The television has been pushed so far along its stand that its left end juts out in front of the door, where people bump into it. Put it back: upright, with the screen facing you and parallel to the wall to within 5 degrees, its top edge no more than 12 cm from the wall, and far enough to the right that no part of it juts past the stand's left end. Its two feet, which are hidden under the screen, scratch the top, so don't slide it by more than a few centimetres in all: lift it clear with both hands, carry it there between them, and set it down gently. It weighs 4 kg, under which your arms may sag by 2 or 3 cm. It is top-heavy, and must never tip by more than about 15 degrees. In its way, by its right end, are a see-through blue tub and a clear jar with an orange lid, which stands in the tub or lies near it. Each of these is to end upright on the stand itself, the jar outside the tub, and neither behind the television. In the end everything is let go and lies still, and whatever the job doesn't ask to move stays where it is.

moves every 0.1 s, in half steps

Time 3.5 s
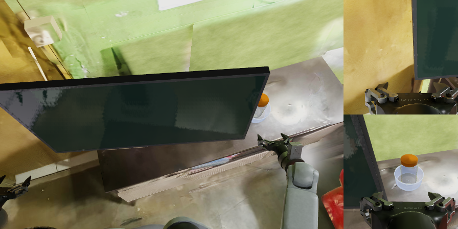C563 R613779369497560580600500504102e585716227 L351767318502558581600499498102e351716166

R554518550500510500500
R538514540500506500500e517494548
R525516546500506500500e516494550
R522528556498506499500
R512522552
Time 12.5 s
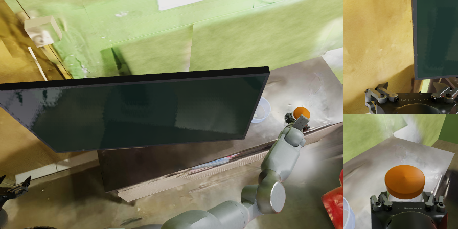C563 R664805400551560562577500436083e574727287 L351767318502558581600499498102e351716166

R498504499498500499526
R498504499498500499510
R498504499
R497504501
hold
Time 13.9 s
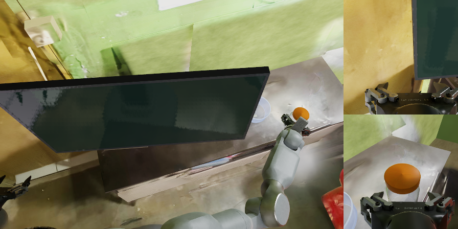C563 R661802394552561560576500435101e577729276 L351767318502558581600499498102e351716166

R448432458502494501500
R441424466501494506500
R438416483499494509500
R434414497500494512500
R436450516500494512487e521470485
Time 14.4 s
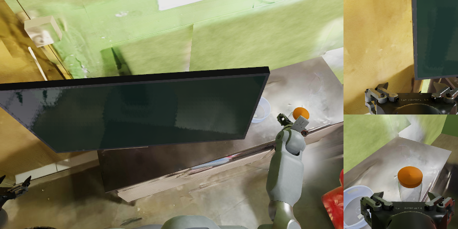C563 R646786388544565561578506437100e582728258 L351767318502558581600499498102e351716166

R438490532500494512487e520470510
R451530533496494507470
R460546538499496506477
R466552540499498506485
R478536524e504488528
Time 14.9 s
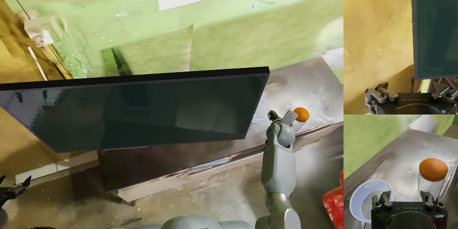C563 R634793397537569562579511440070e582726264 L351767318502558581600499498102e351716166

R482528522500500504482e507484526
R487528520498498503482
R480532521500498504487
R485526517
R487522513499500502500
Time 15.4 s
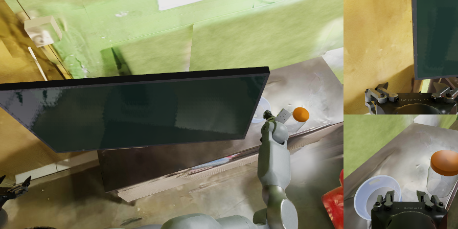C563 R630800402535570562580512441052e581726270 L351767318502558581600499498102e351716166

R491516511e503490518
R495512508499500502492e507486516
R499508506497500501492
R496508507499500502495
R493508507
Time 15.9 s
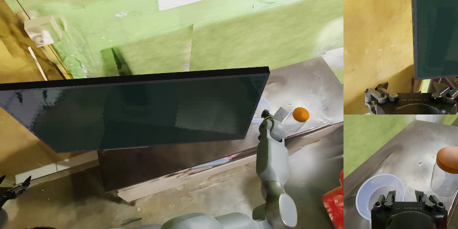C563 R629802404534571562580513441046e581725273 L351767318502558581600499498102e351716166

R494512506
R493510507
R497506505e506488506
Re510486504
R506498499
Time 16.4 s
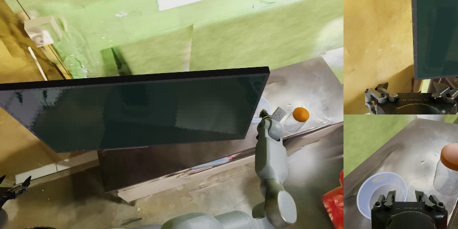C563 R627804405534571562580513441046e581724275 L351767318502558581600499498102e351716166

hold
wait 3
R501512506501500503500
R504524512
R508544521
R509554527
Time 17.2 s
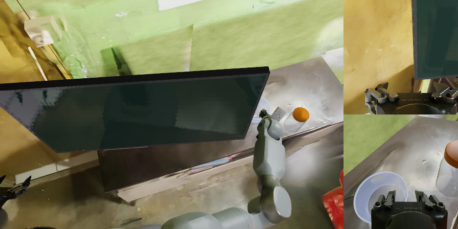C563 R629810409533571562580514442046e578726280 L351767318502558581600499498102e351716166

R507538516
R507530507
R508530510
R502530508
R502522504
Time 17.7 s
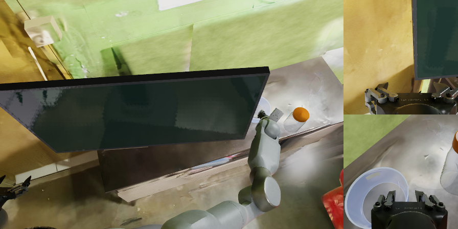C563 R630817411533571562580514441046e572728288 L351767318502558581600499498102e351716166

R503510502499500502460
R500504500499500502460
R499500502500500500465
R499500502500498500484
R499500502500498500494
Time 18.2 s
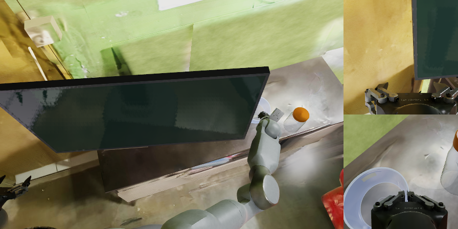C563 R630818412532572562580515441006e571728289 L351767318502558581600499498102e351716166

R500500500500500500494
R500500500500500500494
R498488499
R498474499
R501462503
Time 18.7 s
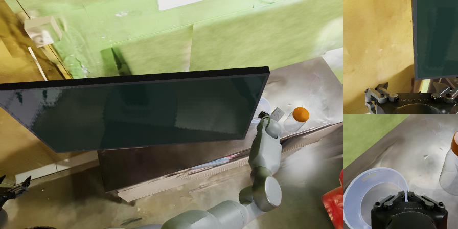C563 R630816411533572561579514441006e573728288 L351767318502558581600499498102e351716166

R500460504
R500476504
R501490503
hold
hold
R504498490
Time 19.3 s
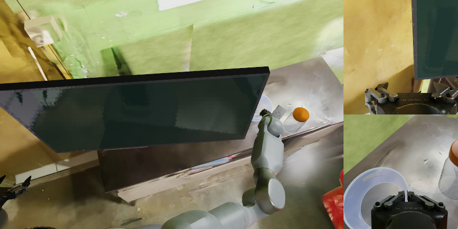C563 R630812411532572562580515441006e575726285 L351767318502558581600499498102e351716166

R508498479
R520498453
R526498439
R521500454
R519498458
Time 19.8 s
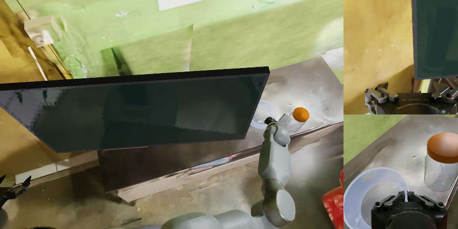C563 R634812400532572562580515441006e581724275 L351767318502558581600499498102e351716166

R520496449
R526498443
R520502453
R514504462
R515506465
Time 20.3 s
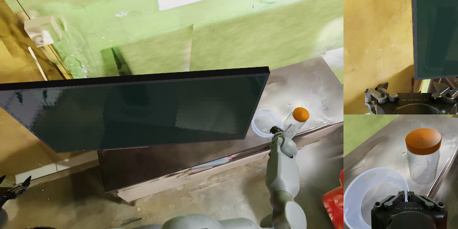C563 R639813389532572562580515441006e585721266 L351767318502558581600499498102e351716166

R509504478
R507508485
R505512492
R506516490
R504514490
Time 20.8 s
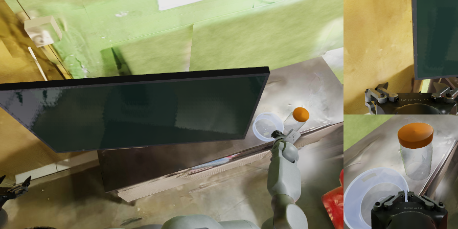C563 R641816385532572562580515441006e586721264 L351767318502558581600499498102e351716166

R502510497
R500512500
R500514500
R499508502
R502506501
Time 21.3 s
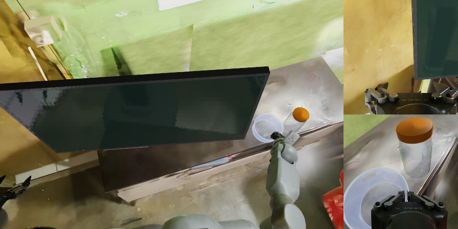C563 R641818385532572562580515441006e585722264 L351767318502558581600499498102e351716166

R501506503
R500504500500500500529
R500504500500500500529
R498504499500500500524
R498502499500500500508
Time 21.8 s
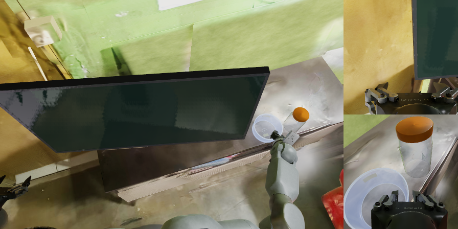C563 R641819385532572562580515441033e584723265 L351767318502558581600499498102e351716166

hold
hold
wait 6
R498488496 L502496504500502500500
R496474491 L504494509502506501500
R494448494499498497500 L506486518501510503500e453456518
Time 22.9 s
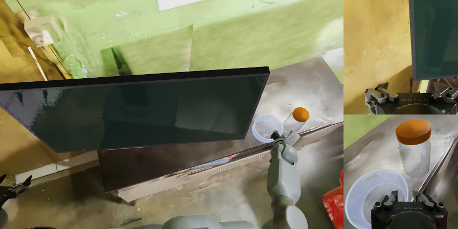C563 R641815383533572562579515441034e586720262 L352766320505558581600499495102e349715167

R490432496500494496500 L505482522501510503500e442442525
R489446503501494498500 L505488515501508503500
R492452514500490496500 L508488514501510503500
R492446528501486491500 L512480522502514504500e459458528
R495438535502486489500 L511472528502514504500e454450533
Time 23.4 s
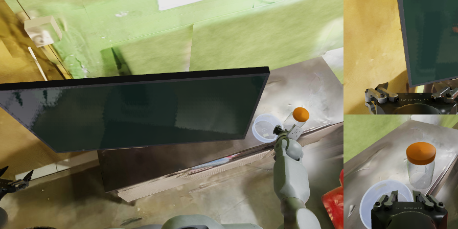C563 R639801387531569565584511447034e591711259 L355761325512557581599501485102e338705173

R495440539501484491500 L514476523501514503500
R494442541500482488500 L517474522502514501500
R498438546501482487500e506476520 L517468525503514502500
R494462532500488493500 L509476520503510502500e475466525
R497458531500490493500 L512476519503510502500e475462525
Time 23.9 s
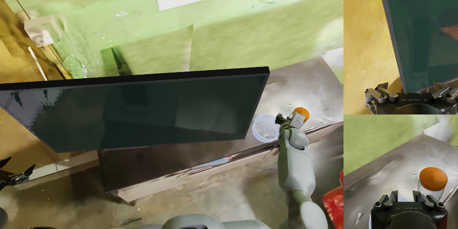C563 R638788396528567569591504459034e593705263 L360755330520556581596503473102e331697180

R497448536500484488500 L516476517501512503500
R494434543501482487500 L522466521502514501500
R499458528501488491500 L512476515502508501500
R497458524498488492500 L512476515501510503492
R496450528497486489500 L519472514501514503492e481472526
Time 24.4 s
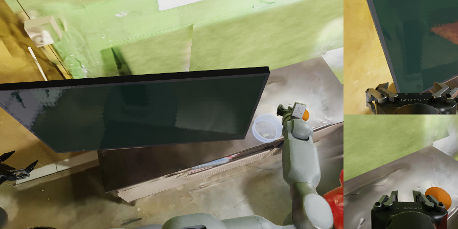C563 R636776404525564572596496471034e594698267 L365749334528555578593505463098e327692186

R495428539500482486500 L521460520502514504494
R497454524499488490500 L513478510500508500500
R499456521497490489500 L514478508500510500494
R495448523496486488500 L519470512501512503494
R494426532500484486500 L521460515502514504500
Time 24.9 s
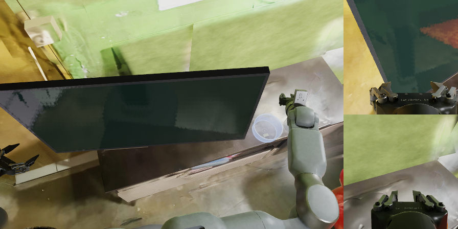C563 R634762411522563575598485483034e595690271 L370741336536555575588506453089e324687192

R499450521499490490500 L515472510501510503500
R495438520497484486506 L518464509500512504494
R490412527494478480506e500454514 L531450510500520504494
R492378532495476474509 L535434512500524504489
R488378528494478475506 L531438507499522506492
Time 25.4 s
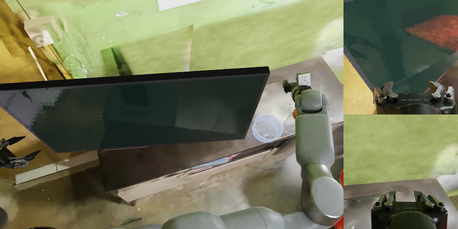C563 R632741417520563575595468502042e595681274 L378730338546557567579508439080e321681199

R487380518493478474508 L529434506497522508489
R478374520496480481505 L529434502496522507493
R479374511493480477508 L523432500496522507490
R472374511496480481506 L521432497495522508493
R468376502492480479508 L515430498495520511492
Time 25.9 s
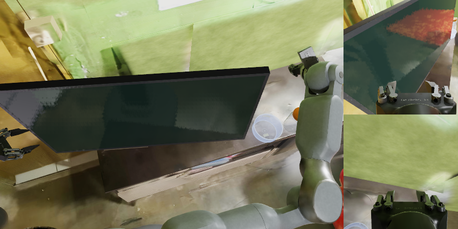C563 R628713418520566573582448523052e593685279 L386714336555564553563509423066e319671210

R467378496492482479506 L514428497495518511495
R456378491491482480506 L510428499493516512495
R451382488488482478500 L506426501493516512500
R437388487488480478500 L502424508493514512500
R430394484485480479500 L497426512493514512500
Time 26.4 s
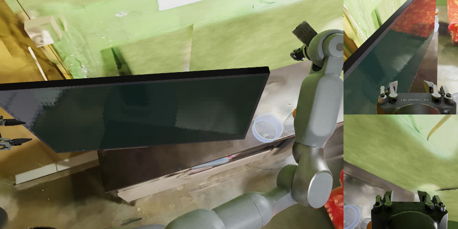C563 R617686413523571567565438544058e589683290 L390697335556573539549508413060e321655222

R422406477482480479500 L495428523494514513500e533400549
R409412479482480479500 L493430534496512514500e542392550
R425436472482484479500 L491448534496508514500
R432450465479486480500e504372463 L491460537498508511500
R428454460478484479500e495360459 L494468536497508508500
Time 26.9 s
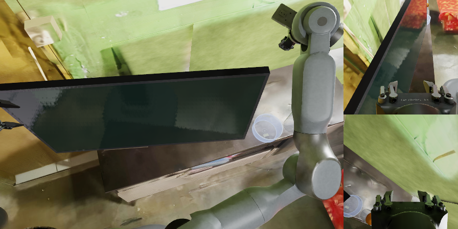C563 R599672411523575562550436559058e587666292 L390683341551581529538509408060e329635234

R449462464480490483500e493386465 L496478526499504506500e536446522
R450468459480490483500e486384465 L496484528500506507500e540444523
R445472459478490482500e478386467 L495486535501508510500
R440476465480490483500e470392477 L497484543499508509500
R465482481489494488500 L496488528500504504500
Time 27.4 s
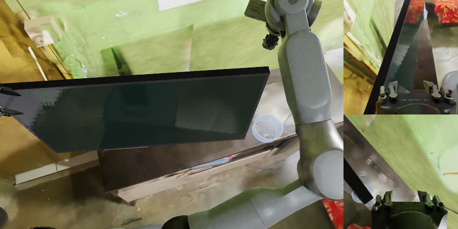C563 R584667404526581552535442573058e583642287 L390680349548584525531511406060e338624243

R467494484489494488500 L499494532501506506500e535470531
R447504479483490489500 L502498539502510508500e544468544
R429498477481488488500 L503498544500512512500
R460496485489494491500 L499498532500506507500
R461504483487494490500 L502502532501506506500
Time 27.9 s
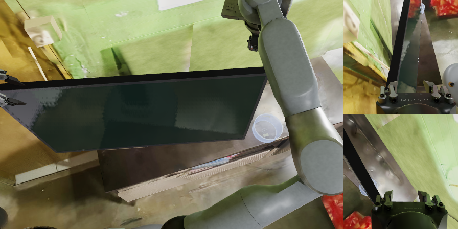C563 R572666401529585545525448582058e576631287 L391679356544587522523512404060e346619252

R447512476483490489500e457444497 L506504536503510507500
R434510473481488486500 L509510543502512508500
R463504484489494491500 L504504528501508506500e532490532
R461512483488492493500 L502502523501506506500e528488522
R449520476482490491500e447452502 L500504523501506506500
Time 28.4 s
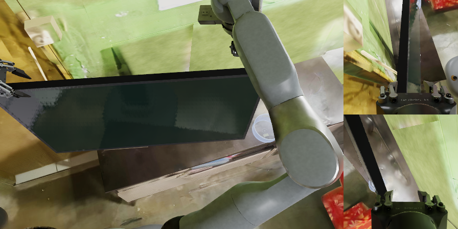C563 R557670395532588535514459590058e566619287 L393681364541589519514515402060e353618261

R436520470480488487500e430442503 L505508526501506506500
R467510482487494490500 L501508517
R468514480486494492500 L503502511501504503500
R453524473482492491500 L502502513e520492513
R439526469480488487500e426458508 L503504514501504503500e524492515
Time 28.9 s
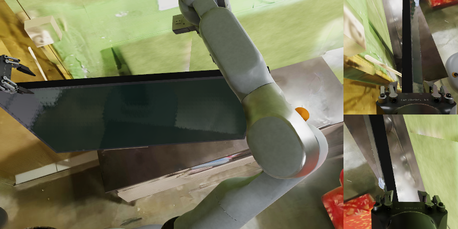C563 R544675389536590525503473596058e553610289 L394683368540590518509515402060e357618265

R466516479486492492500e439466500 L497502508
R477512481489494491500 L497498505
R475514480488496493500
R466518479487494494500
R475516484490494494500e446478499
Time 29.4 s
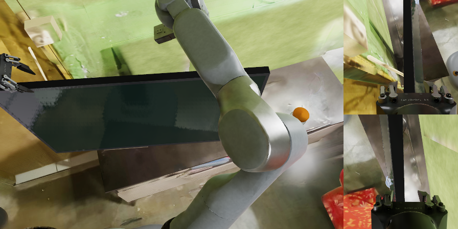C563 R535679384540590517495483598058e541605290 L394682369539590518509516402060e358617266

R482510487492496495500e445476494 Le513490501
R492502490494498494500 Le514488500
R494502494
R493504493497500498500e462486493
R491506492495498497500e453482492
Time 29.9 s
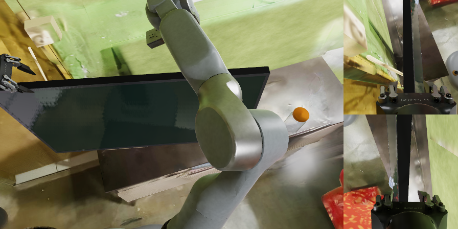C563 R531681382542590514492489599058e532601289 L394683369539590518509516402060e360616266

R497500493496498495500
R495502492
R493504493497500498500e472492496
R496504495e472492496 Le513490498
Le512492500
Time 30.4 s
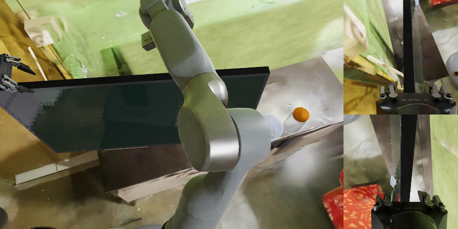C563 R530682381544589512491491599058e525599289 L394682369539590518509516402060e361615266

R504498500
hold
hold
hold
hold
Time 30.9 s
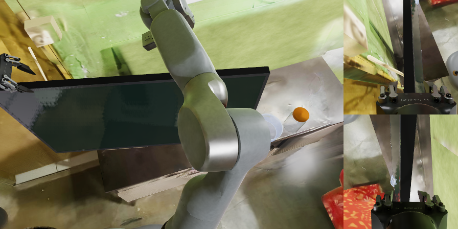C563 R530682381544589512491491599058e525599289 L394682369539590518509516402060e361615266

hold
hold
hold
R503516499 L504514500496500500500
R506530499496500500500 L507528500491500499500
R508548498491500499500 L509548501485500498500
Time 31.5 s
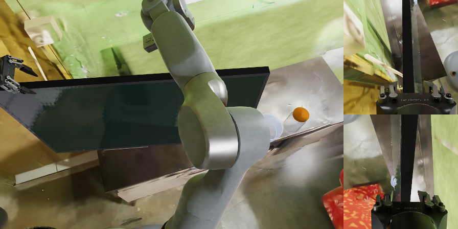C563 R531685381544589511491493599058e525600290 L395686369540591514509512401060e362616269

R508552498491500499500 L509550501485500498500
R508548498492502497500e485510524 L506546501487500499500
R506530499e484504514 L503526502491500499500
R504522500 L503522502494500499500
R502522501497500501500 L502520501494500499500
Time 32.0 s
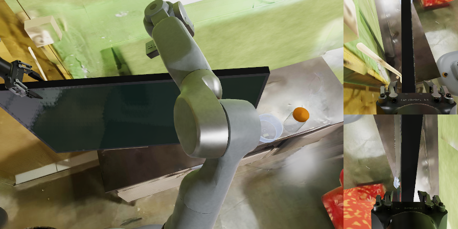C563 R532694381545589506492497600058e523602294 L396694369541591506508503400060e364620275

R503526499 L503522499
R503520499 L504518500
R503516499498500499500 L503516499497500498500
R503516499 L502518497
R503510499 L500512500
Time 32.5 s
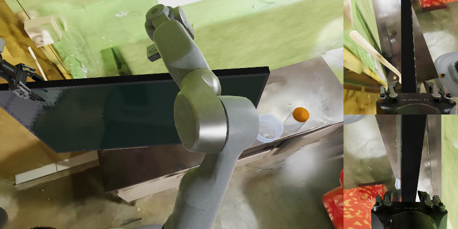C563 R532698381545589504492499600058e523603297 L396698369542591504508500400060e364622278

R501508498 L502508501
R500512500 L502512501
R500512500 L501514498
R501508498 L500510496
L500506496e508496503
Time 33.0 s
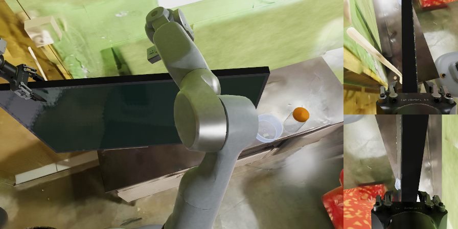C563 R532700381545589504492499600058e523603297 L397700369542591504508501400060e364623278

L499506497e508496503
L499504497
hold
hold
hold
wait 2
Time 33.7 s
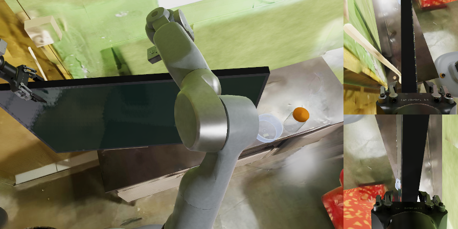C563 R532700380545589504492499600058e523603297 L397700369542591504508500400060e364622278

hold
hold
hold
R499500502500500500460 L500500500499500502460
R499500502500500500460 L500500500499500502460
R500500500500500500460 L500498500500500500460
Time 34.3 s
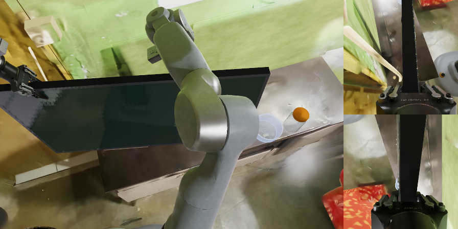C563 R532700380545589504492499600032e523603297 L397700369541591503508500400031e365622278

R500500500500500500469 L497500501500498500469
R501500503500500500469 L498500503500498500470
R501500503500500500469 L499500502500498500470
R501498494 L500496493
R502496482 L501494484
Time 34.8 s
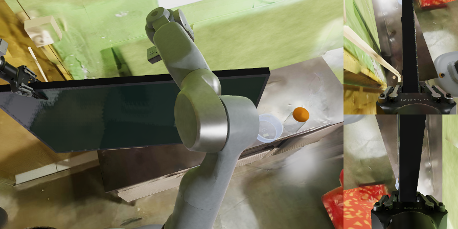C563 R532700380545589504492499600032e524603297 L397700368541591503509500400031e364621277

R501492475 L500492477
R503492476 L500490477
R503490480 L500490481
R501490487 L500490488
R502486485 L500484488
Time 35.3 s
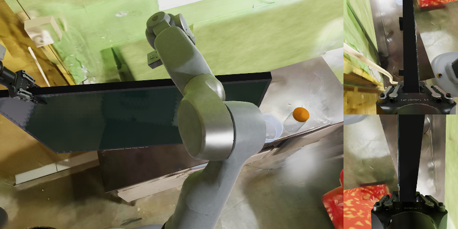C563 R533699375545589504492500600029e525601293 L397700363541591503509499400028e363619273

R503480480 L501480484
R501480487 L501480487
R502482497 L501482494
R504482505 L503484502
R504482505 L502484504
R504482505 L502484504
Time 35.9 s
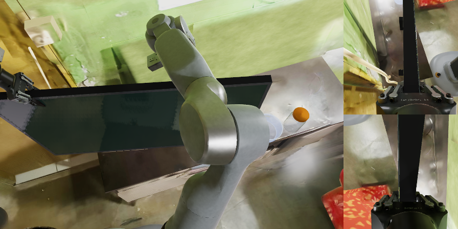C563 R532699372545589503492501600029e525600291 L397699361541591502509498400029e362618271

R504482505 L502486504
R500500500500500500490 L500500500500500500490
R500500500 L500500500
R499506509
R499504509
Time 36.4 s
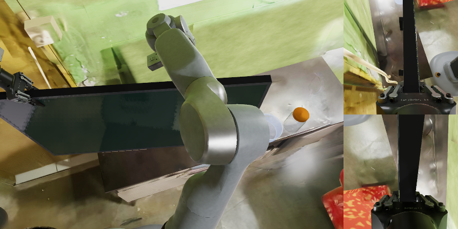C563 R532699372544590503492501600029e525600291 L397698360541591502509498400029e362617271

R500504507
R501504503
R501504503
R501504503
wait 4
R500496500 L500496500
R500490500 L500492500
R500486500 L500488500
R500480500 L500486500
